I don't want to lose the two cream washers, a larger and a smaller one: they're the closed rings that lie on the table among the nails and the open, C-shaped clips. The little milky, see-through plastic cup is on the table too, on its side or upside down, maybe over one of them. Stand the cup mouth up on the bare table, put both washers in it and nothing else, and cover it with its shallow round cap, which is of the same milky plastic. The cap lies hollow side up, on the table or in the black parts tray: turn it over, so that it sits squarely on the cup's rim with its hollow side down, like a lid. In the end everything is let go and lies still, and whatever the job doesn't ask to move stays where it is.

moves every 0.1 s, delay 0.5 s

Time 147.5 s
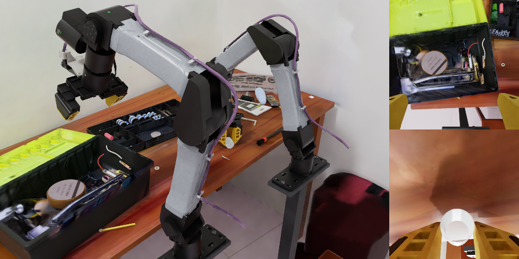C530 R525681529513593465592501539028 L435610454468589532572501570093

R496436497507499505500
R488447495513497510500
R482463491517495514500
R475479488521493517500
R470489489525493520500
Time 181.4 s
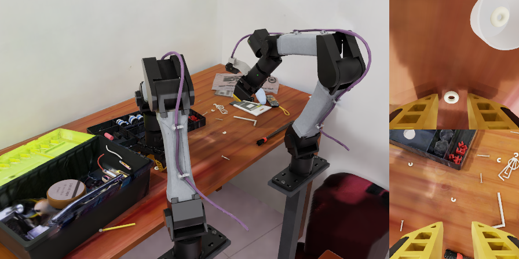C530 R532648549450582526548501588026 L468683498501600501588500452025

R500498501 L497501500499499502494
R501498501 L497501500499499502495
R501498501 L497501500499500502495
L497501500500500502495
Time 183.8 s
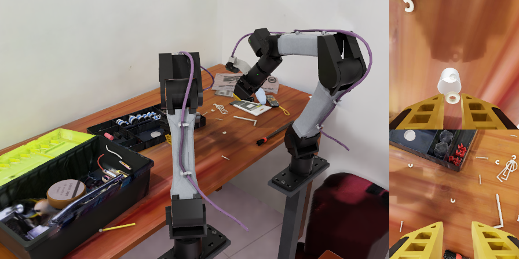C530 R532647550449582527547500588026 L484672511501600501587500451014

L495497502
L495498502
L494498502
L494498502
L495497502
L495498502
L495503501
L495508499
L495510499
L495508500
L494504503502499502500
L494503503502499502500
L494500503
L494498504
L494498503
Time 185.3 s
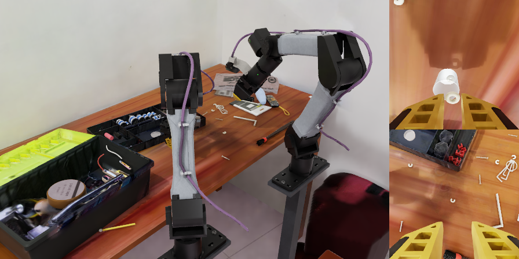C530 R532647550449582527547500588026 L484675510501600500587499451014

L494498502
L494498502
L494498502
L494498502
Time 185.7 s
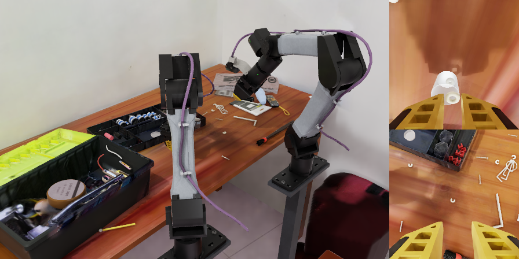C530 R532647550449582527547500588026 L484677510501600500587499451014

L494498502
L494498502
L494498502
L495498502
L495498502
L495498502
L495493500499499502500
L495488499497499502500
L495493503500499501500
L496499504501499501500
L497503500
L498503500
L499503499
L499503498
L499502498
L499502498
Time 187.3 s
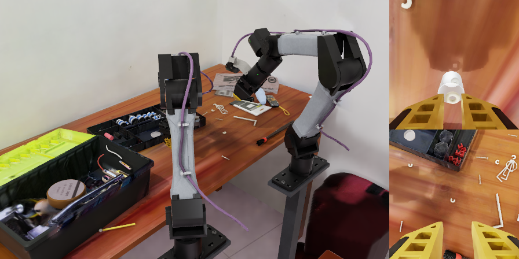C530 R532647550449582527547500588026 L483675511501600502587500452014

L499502499
L499502499
L499502499
L499501499
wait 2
L499500499499499501517
L499500499499499501517
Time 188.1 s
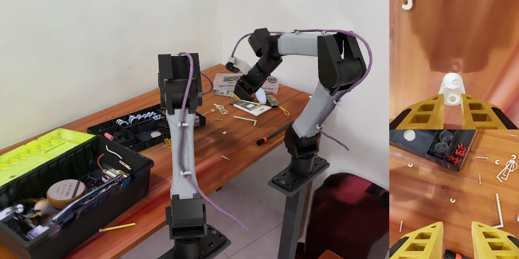C530 R532647550449582527547500588026 L483676511501600502587500452014

L499500499499499501510
hold
hold
hold
hold
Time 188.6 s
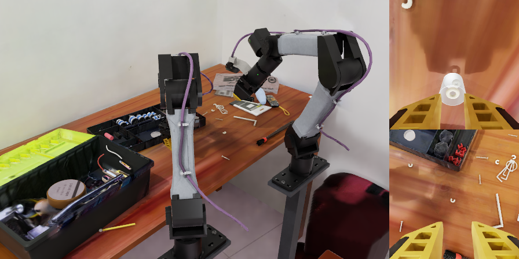C530 R532647550449582527547500588026 L483676511500600502587501452030

hold
hold
hold
hold
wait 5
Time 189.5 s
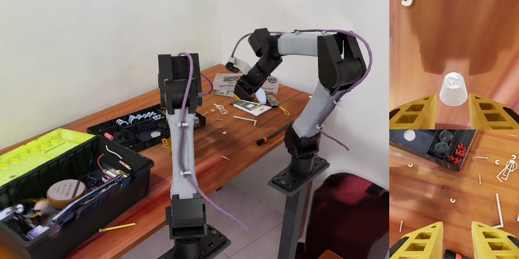C530 R532647550449582527547500588026 L483676511499600501588501452030

hold
hold
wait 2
L501478499503498500500
L500456499505496500500
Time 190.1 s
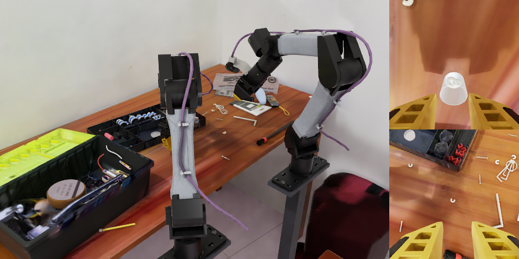C530 R532647550449582527547500588026 L483676511499600501588501452030

L491463513508488502500
L482473527512480505500
L476482536515471505500
L473489538516465504500
L472494543518460502508
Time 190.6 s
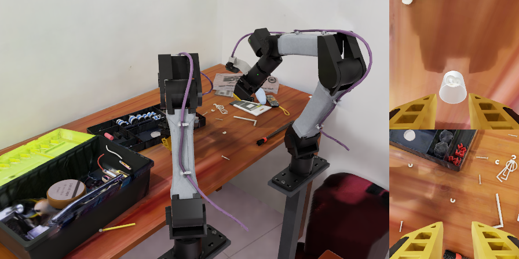C530 R532647550449582527547500588026 L483675511499600500588500453030

L473497546520458502508
L473496549521457502510
L473493551523457502506
L471491552524457502508
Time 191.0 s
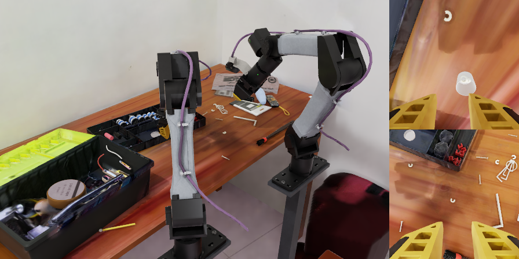C530 R532647550449582527547500588026 L478667518494599509596508474030

L470490551524456502506
L474491549523459502506
L479492546522463502500
L483496537519470502500
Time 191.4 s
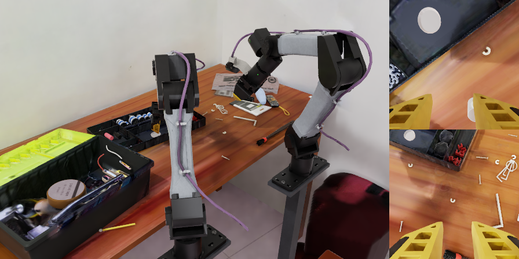C530 R532647550450582527547500588026 L472668529487597518598511514042

L486497531516476502500
L490504519511484502500
L494509512507490502500
L496508508505496500500
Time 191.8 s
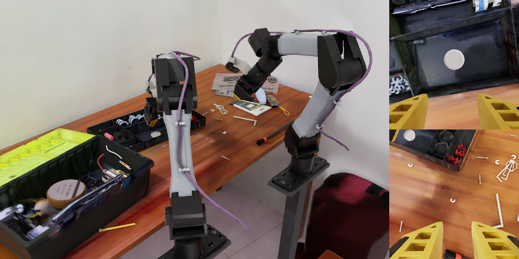C530 R532647550450582527547500588026 L465667542475593527583506555050

L497508508504500499500
L498508508503501499500
L499507508504502499500
L499506508504501499500
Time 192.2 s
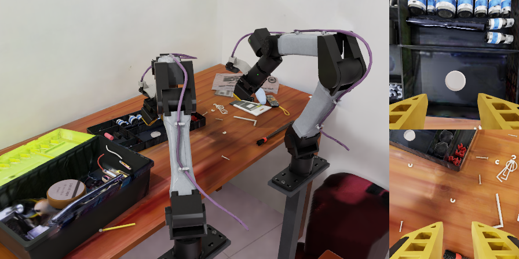C530 R532647550450582527547500588026 L463668545470591528574503567050

L499505508504501499500
L499503509504501499500
L499503509504501499500
L499503509504501499500
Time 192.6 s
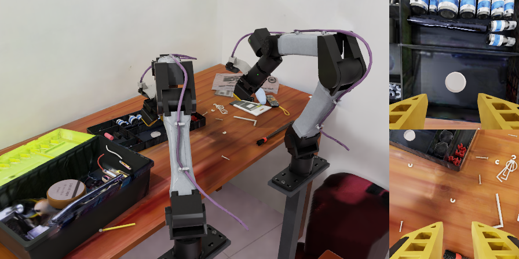C530 R532647550450582527547500588026 L463669545471591528573503568050

L499503509504501499500
L499503509504501500500
L498502508504501500500
L498502506503501500500
L499502504
L498502503
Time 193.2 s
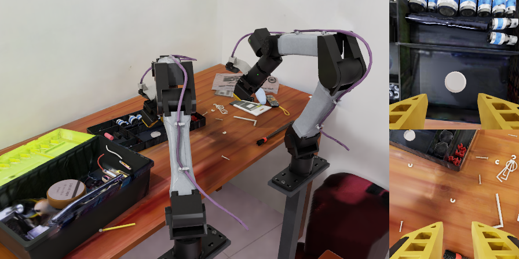C530 R532647550450582527547500588026 L463670545471591528574502568050

L498503502
L498502502
L498503502
L498503502
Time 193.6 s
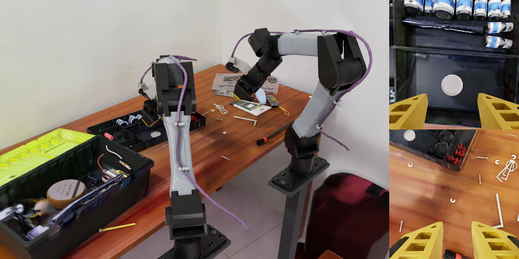C530 R532647550450582527547500588026 L463670547471591530574501568050

L498503502
L498503502
L498503502
L498502501
L498502501
L499503500
L498513500
L497523500
L496528500
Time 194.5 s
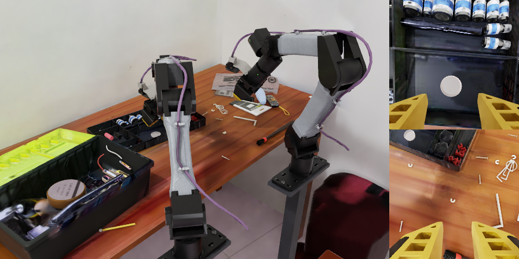C530 R532647550450582527547500588026 L463670547471591531574500568050

L496527502
L497521504
L498515505503501501500
L498509506503501501500
L498506505
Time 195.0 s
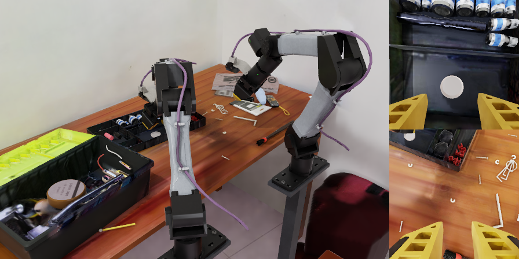C530 R532647550450582527547500588026 L463676546472591529574501568050

L498504504
L499503502
L499503501
L499503500
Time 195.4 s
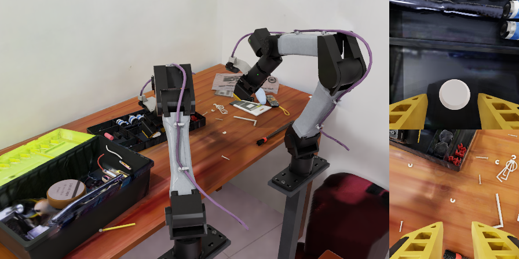C530 R532647550450582527548500588026 L463681546472591530573501568050

L499503500
L499503500
L499503500
L499503500
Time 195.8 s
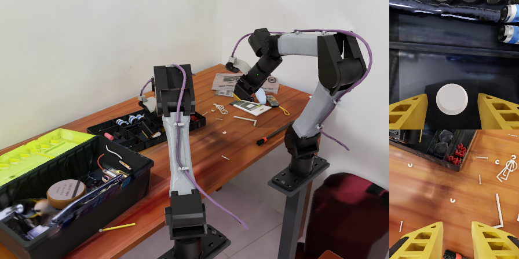C530 R532647550450582527548500588026 L462681547471591531573500568050

L499503500
L499503500
L499502500
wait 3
L499500500500500500495
L499500500500500500495
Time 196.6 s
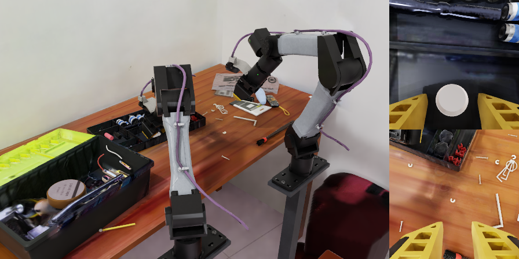C530 R532647550450582527548500588026 L462682547471591531574500567050

L500500500500500500494
L500500500500500500494
L500500500500500500494
L500500500500500500494
L500500500500500500494
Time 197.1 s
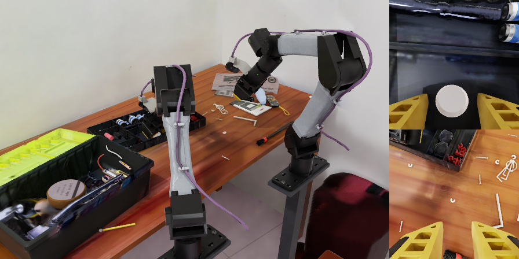C530 R532647550450582527548500588026 L462682547471590532574500567046

L500500500500500500494
L500500500500500500494
L500500500500500500494
L500500500500500500494
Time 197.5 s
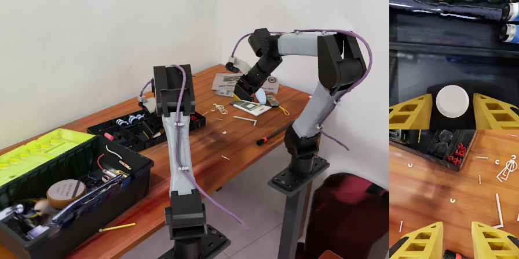C530 R532647550450582527548500588026 L462682547471590532574500567038

L500500500500500500495
L500500500500500500507
R491493496501498506500 L500471499502500500500
R483485492502496512500 L500441498505500500500
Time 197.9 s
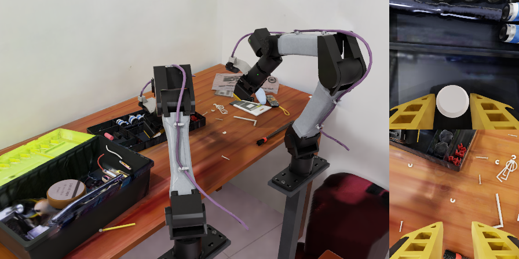C530 R532647550450582527548500588026 L462682547471590532574500567032

R468482490501494521500 L501432492506497496500
R456481490500493528500 L502424487509493491500
R445488489496491532500 L502420492519490484500
R440492489493490533500 L502424498527487478500
